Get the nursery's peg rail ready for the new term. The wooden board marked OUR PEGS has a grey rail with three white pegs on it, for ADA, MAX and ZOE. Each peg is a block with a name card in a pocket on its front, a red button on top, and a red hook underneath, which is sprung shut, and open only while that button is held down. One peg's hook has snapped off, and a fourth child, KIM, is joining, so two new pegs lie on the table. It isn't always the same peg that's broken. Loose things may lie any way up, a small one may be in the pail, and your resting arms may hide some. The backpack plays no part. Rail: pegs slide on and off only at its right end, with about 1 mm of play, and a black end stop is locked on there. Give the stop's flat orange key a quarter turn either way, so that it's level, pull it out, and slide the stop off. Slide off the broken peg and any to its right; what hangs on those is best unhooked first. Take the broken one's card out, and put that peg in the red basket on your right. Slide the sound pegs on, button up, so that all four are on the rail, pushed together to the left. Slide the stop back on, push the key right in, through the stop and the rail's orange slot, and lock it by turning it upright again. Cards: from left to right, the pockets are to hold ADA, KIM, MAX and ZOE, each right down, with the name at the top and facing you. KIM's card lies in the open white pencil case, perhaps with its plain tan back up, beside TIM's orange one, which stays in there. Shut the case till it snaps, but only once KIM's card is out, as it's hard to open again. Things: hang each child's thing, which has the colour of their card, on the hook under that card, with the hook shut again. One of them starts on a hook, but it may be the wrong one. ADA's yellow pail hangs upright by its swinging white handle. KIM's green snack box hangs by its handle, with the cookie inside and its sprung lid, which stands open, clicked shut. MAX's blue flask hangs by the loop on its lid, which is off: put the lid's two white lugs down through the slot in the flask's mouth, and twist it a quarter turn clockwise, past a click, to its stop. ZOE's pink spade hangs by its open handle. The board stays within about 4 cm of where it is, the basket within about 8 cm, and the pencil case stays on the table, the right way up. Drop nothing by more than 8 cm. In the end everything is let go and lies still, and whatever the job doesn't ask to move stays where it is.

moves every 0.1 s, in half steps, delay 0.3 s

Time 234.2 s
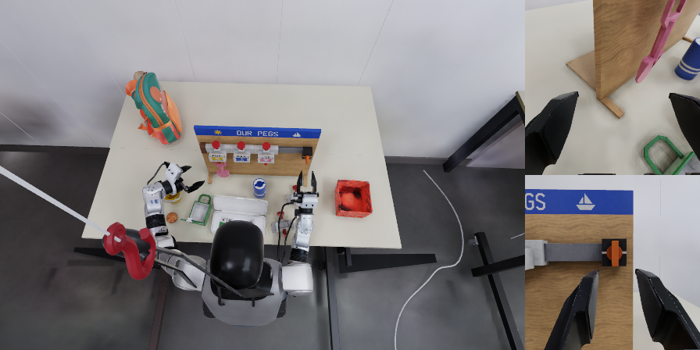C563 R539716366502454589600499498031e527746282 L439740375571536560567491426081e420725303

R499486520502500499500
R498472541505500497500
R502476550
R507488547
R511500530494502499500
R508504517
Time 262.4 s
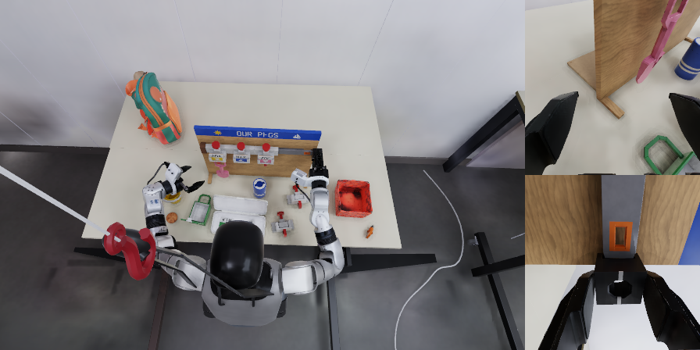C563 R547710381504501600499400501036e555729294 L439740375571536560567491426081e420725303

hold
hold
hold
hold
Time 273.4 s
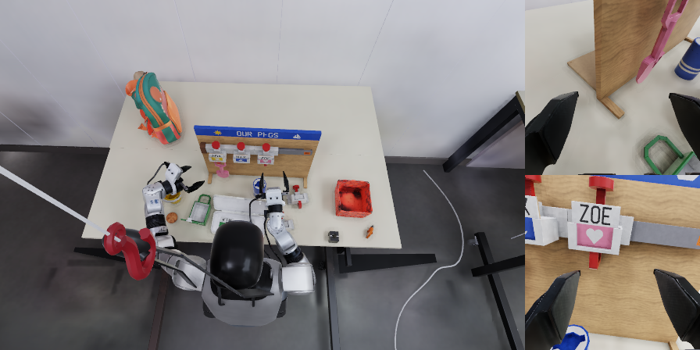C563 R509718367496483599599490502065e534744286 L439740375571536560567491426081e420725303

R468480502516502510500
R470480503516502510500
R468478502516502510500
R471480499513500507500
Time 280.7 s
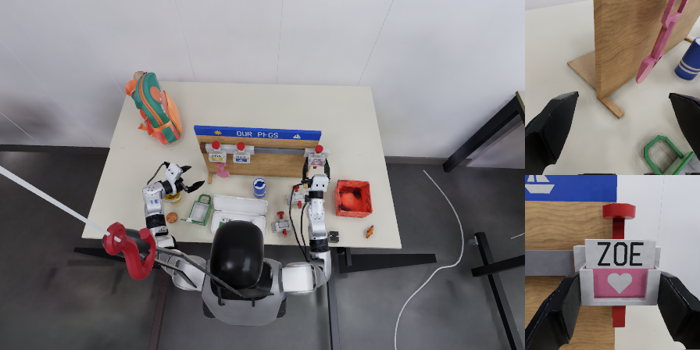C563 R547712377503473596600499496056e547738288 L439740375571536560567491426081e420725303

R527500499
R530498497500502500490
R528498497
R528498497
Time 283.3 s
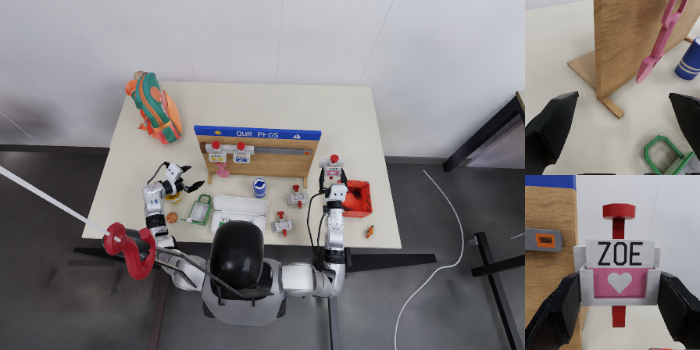C563 R560715368497484599600492501056e555734277 L439740375571536560567491426081e420725303

R492526459470478480490
R494528459470478480490
R495528462470480480490
R495528464470480480490
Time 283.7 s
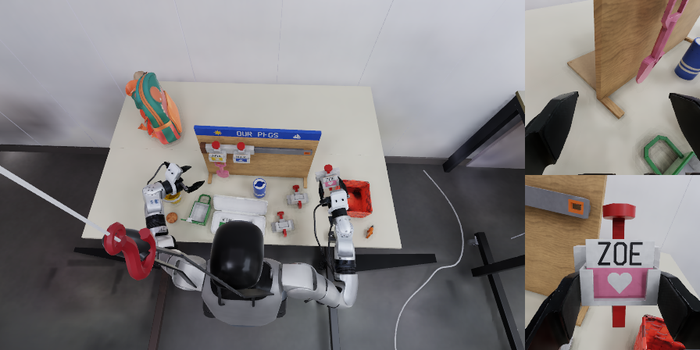C563 R558720360481504598596481519056e561727269 L439740375571536560567491426081e420725303

R496526466468480480490
R498526467469480478490
R500528467468482480490
R500530467468482480490
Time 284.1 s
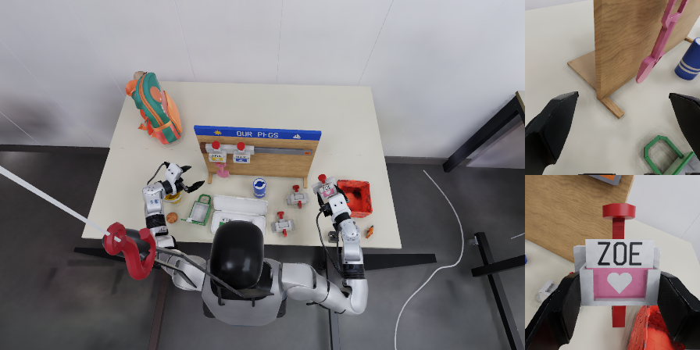C563 R555726352468528590588474540056e565718264 L439740375571536560567491426081e420725303

R503530470469482478490
R504530468469482476490
R508532469469484476490
R510532469469484476490
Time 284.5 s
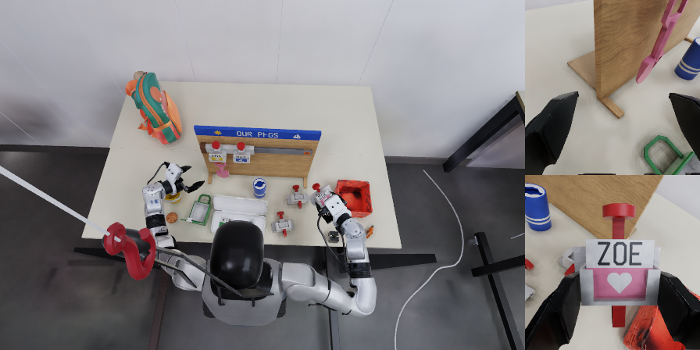C563 R553732347460549577577473557056e568711264 L439740375571536560567491426081e420725303

R507532471469484478490
R510534469469484478490
R511536472467484477490
R511536474467484475490
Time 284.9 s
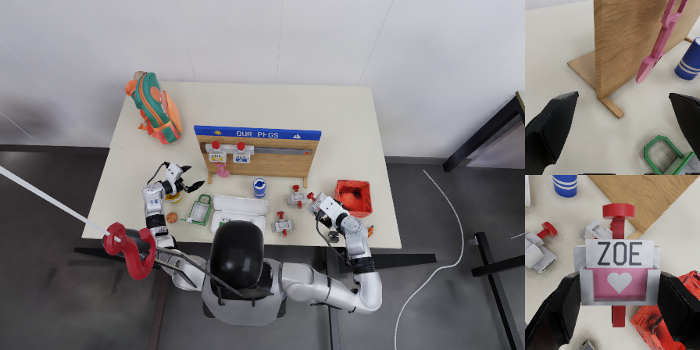C563 R551736342458566563566474571056e570704266 L439740375571536560567491426081e420725303

R512538476467486475490
R510536476467486477490
R512536478467486477490
R509536480467484477490
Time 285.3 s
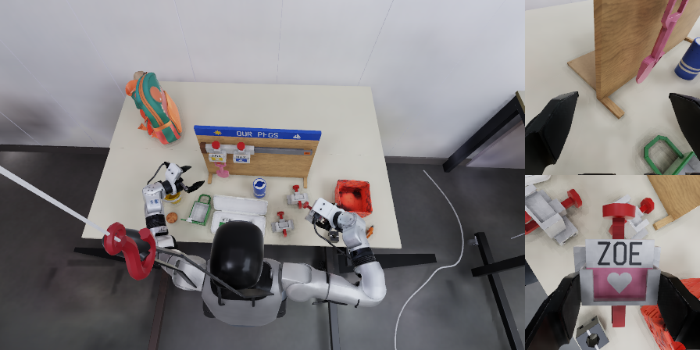C563 R549742336461583540548482585056e570695272 L439740375571536560567491426081e420725303

R509544480466486479490
R508544484469490484490
R504526501487498495490
R502508523
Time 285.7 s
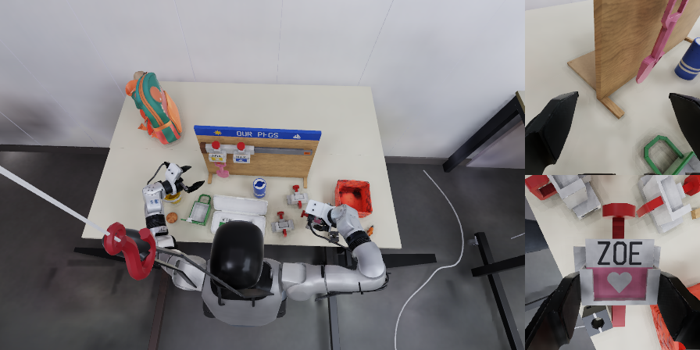C563 R549749331474596514532495595056e566683282 L439740375571536560567491426081e420725303

R509510521506506500490e507516504
R513518514505506497490e510520502
R514512520507504496490
R515510520508504494490
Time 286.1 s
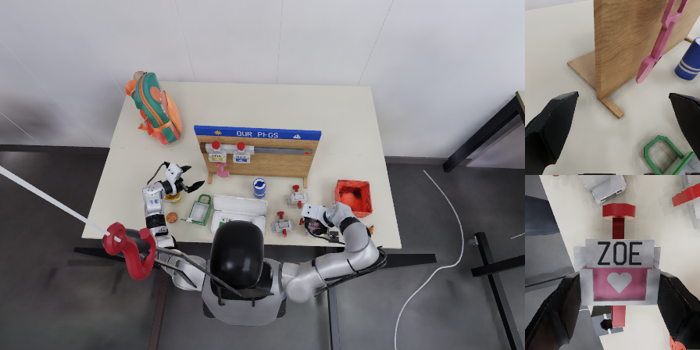C563 R548753329475597505528503596056e561677291 L439740375571536560567491426081e420725303

R517512515505504495490
R517512515505506497490e508516500
R515510512505506497490e511518497
R516500517507504496490
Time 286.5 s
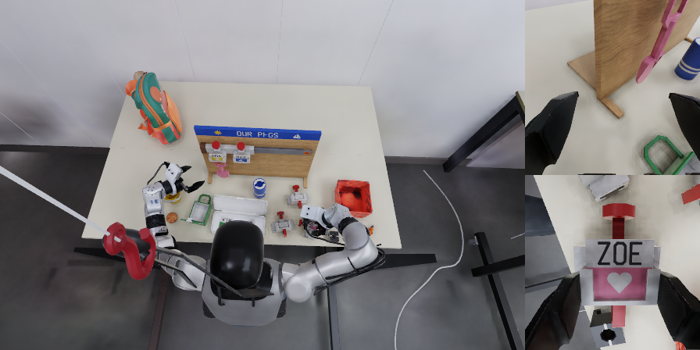C563 R548757329475597505528502596056e561680292 L439740375571536560567491426081e420725303

R518494519507504496490
R517496513505506497490
R520498509503506497490
R518498509503506497490
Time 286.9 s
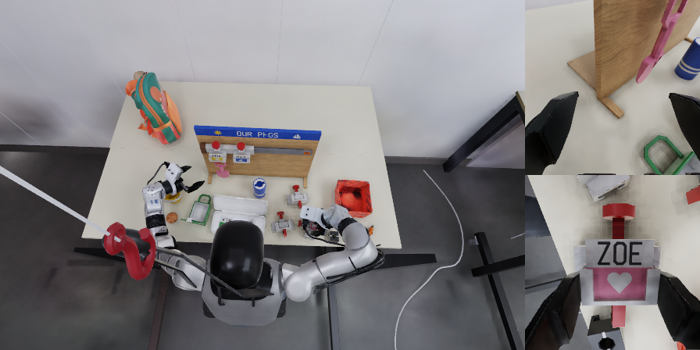C563 R547759330475597505528502596056e562681293 L439740375571536560567491426081e420725303

R518498509503506497490
R515498506503506497490
R510500502
R506500501
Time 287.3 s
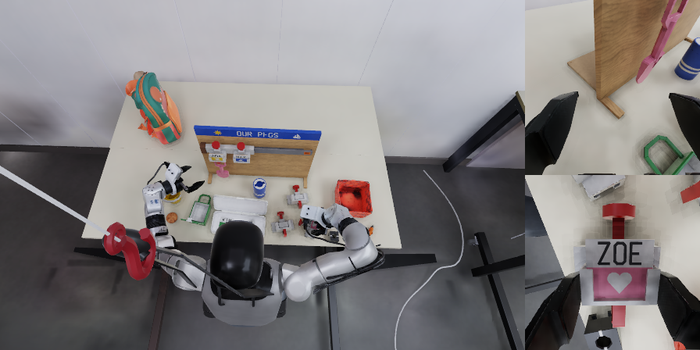C563 R549758331475597507529501596056e562681293 L439740375571536560567491426081e420725303

hold
hold
hold
R500504500
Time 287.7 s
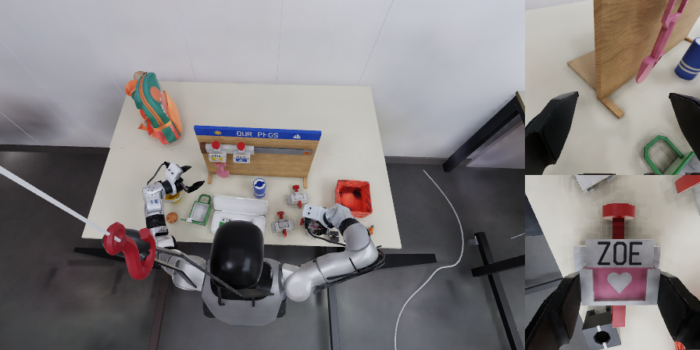C563 R550758331476597508531500595056e562682292 L439740375571536560567491426081e420725303

R500510500
R500514500
R500514502
R497512503
R500500500
R500500500
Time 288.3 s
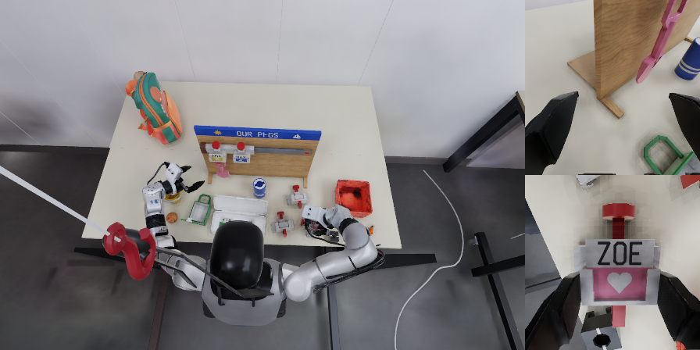C563 R550760331477597507530500595056e562682293 L439740375571536560567491426081e420725303

hold
R500504494
R499504496498498500514
R499504496498498500514
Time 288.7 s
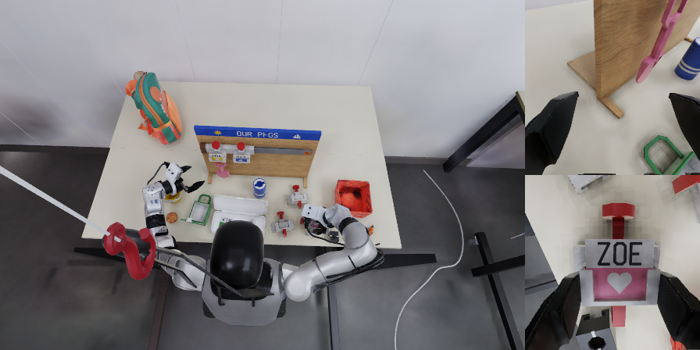C563 R550760332477597509531499595056e562682293 L439740375571536560567491426081e420725303

R499504496498498501512
R501504494
R501502496
hold
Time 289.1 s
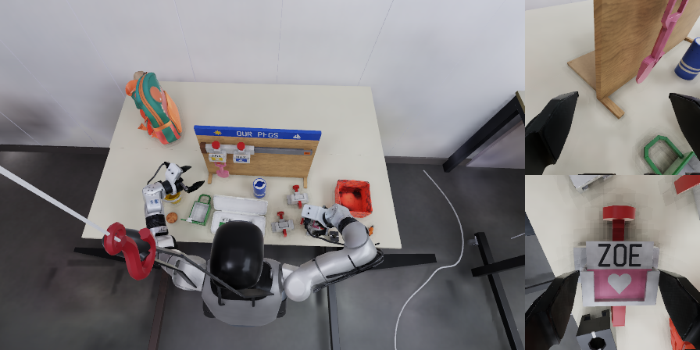C563 R550760332476597509530499595067e562682294 L439740375571536560567491426081e420725303

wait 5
R504486499 L518480488507490498491
R507474498 L535458476514482495491
R509468496 L547442469518478492495
R509468490 L552428472523476491500
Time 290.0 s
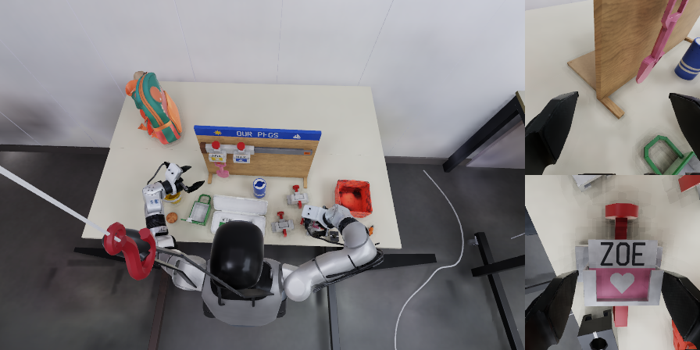C563 R550760332476597507530500595068e562682293 L439741375570536562568491428077e421727301

R511466490 L554428473525472492500
R508470492 L543444476518476494500
R506486493 L547450479520474495500
R501496494 L550454482520470493500
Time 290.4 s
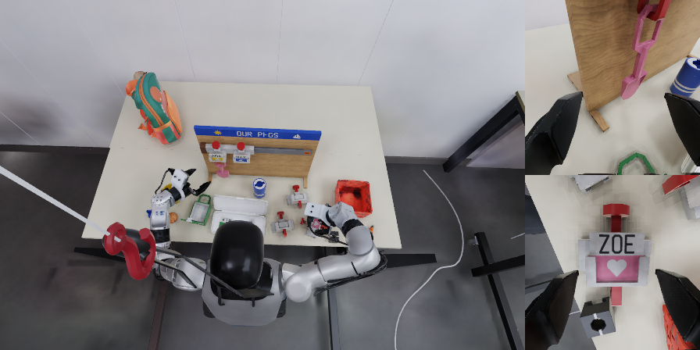C563 R551753332475596509530499595068e564681289 L448731370561525575578495437072e423733293

L543468484516476494500
L545468485517476498500
L553468485517470496500
L545478487513478497500
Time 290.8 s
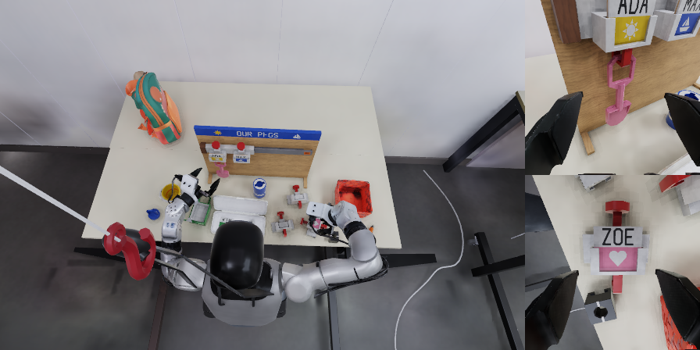C563 R552751331476597508530500595068e565681287 L455723367551513585586498449072e429739290

L547474487515476498500
L552470489519472497500
Re505508495 L550474490516480496500
Re505510495 L549474494517480498500
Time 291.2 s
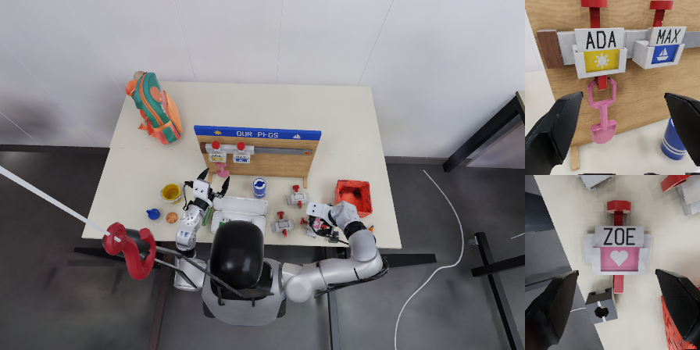C563 R552751330476597507530500595068e565681287 L462717365537503593593500463072e438743290

R498496508 L546480497517478498500
R498494510 L552482497517480496500e534504503
L538488497511488499500
R503504497 L533490498509490498500
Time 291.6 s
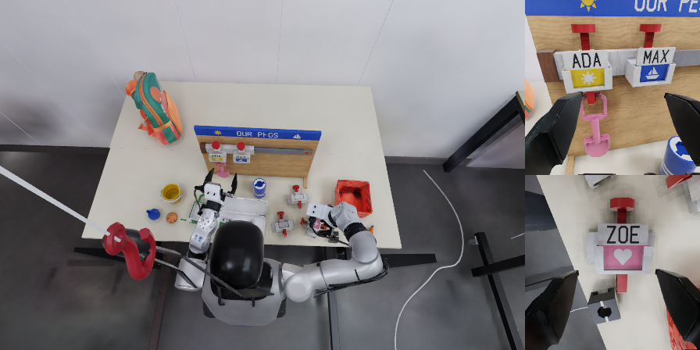C563 R552751331476597508530500595068e565682286 L470712364521492597598500479072e445745290

R503502497 L531494500509490496500
L533496500509490496500
L529494499509492498500
L527492499509494498500
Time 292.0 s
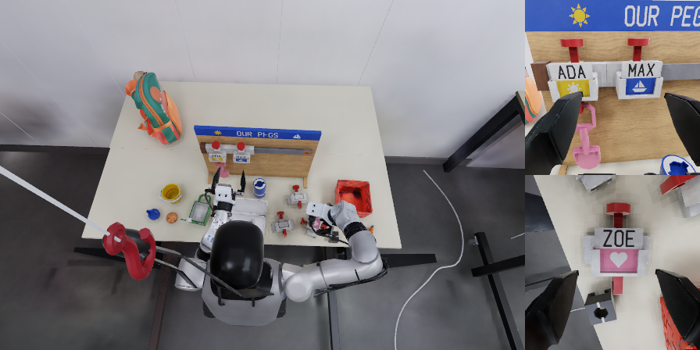C563 R552751331476597508529500596068e565682286 L475710365512486598599501488072e450745291

L525494500507494498500
L527494499507494498500
L525494498507494498500
L519494497
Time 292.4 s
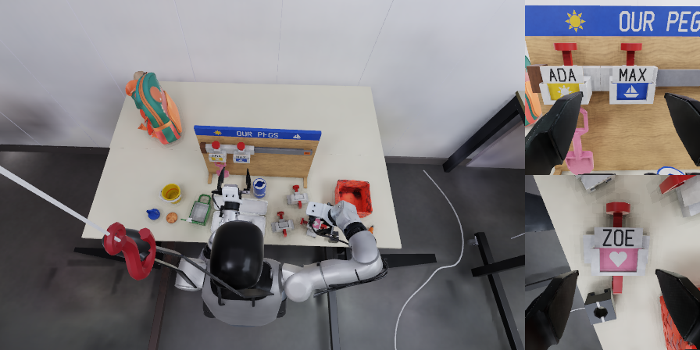C563 R552751331476597508530500595068e565682286 L478710365506481598600500494072e453745291

L514496495
L512496495
L512496495
L512496495
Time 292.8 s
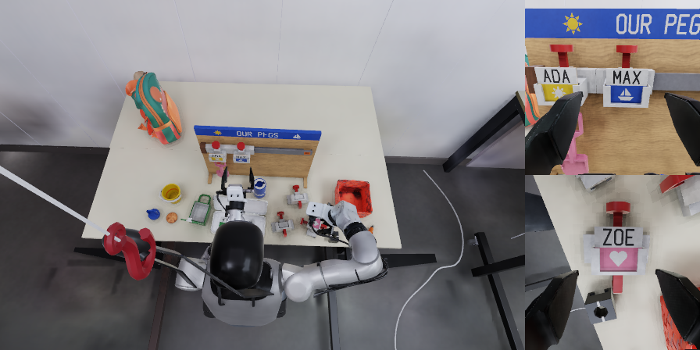C563 R552751331476597508530500595068e565682286 L480709366502479598600499498072e455745292

L508498494
L505498497
hold
hold
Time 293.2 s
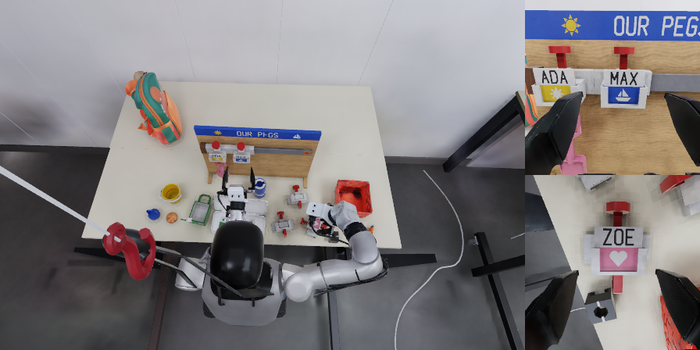C563 R552751331476597508530500595068e565682286 L481709366503478598600499497072e455745292

hold
L500496516
L500492531
L500492539
L500498533498502500500
